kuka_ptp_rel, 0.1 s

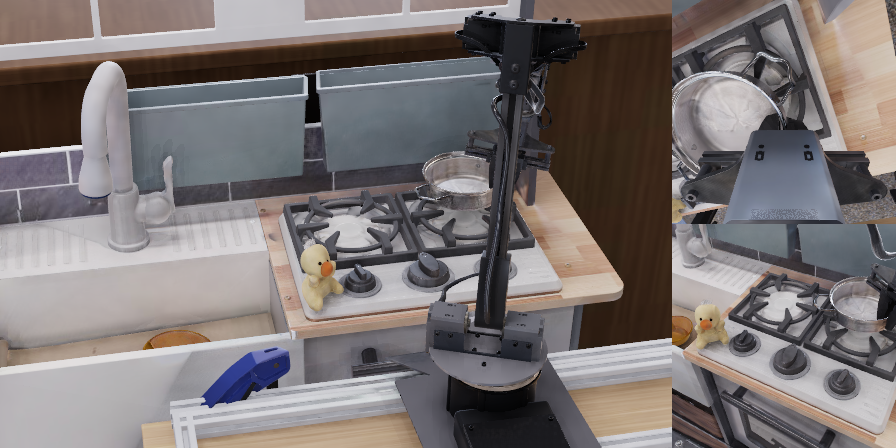R joints -23 20 9 7 59 -4, 331 -111 70, 7 10 -99, -36 -93 -12, 8. Camera -904 301 830, 83 -14 -54, -17 -99 0

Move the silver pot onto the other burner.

PTP_REL {A1 0.00, A2 0.36, A3 0.44, A4 0.06, A5 -0.80, A6 -0.17}
GRIP(0.0)
